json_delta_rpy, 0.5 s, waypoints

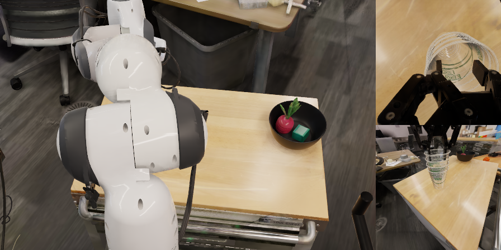R 563 142 146, 1 0 -100, 67 74 0, 51. Camera -281 -107 1033, 65 8 -75, 12 -99 0

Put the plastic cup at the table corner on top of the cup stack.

{"arm": {"position": {"x": -2.2, "y": -1.3, "z": -3.2}, "rotation": {"roll": -0.1, "pitch": 0.5, "yaw": 0.0}, "grip": 0.49}}
